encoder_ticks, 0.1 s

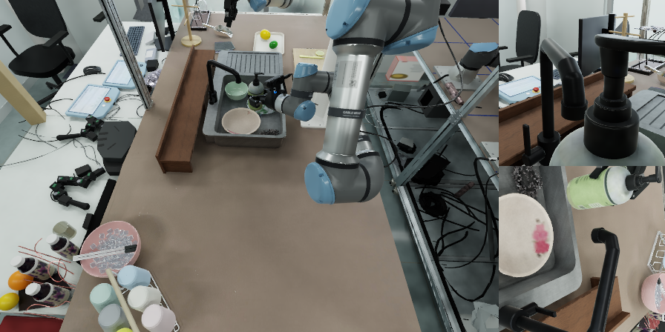R joints 55 -55 107 -49 134 -79, 514 -79 445, 18 74 -64, 15 63 76, 40. L joints -18 -99 -136 37 68 159, 379 201 274, 60 -72 -35, -77 -64 0, 66. Camera 378 1117 1003, 2 -58 -81, -100 -4 1
2673,1424,3270,1490,3572,1152,40,1845,917,505,2465,2827,3852,66

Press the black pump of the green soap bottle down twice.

2673,1424,3270,1490,3572,1152,40,1846,833,594,2449,2855,3868,26
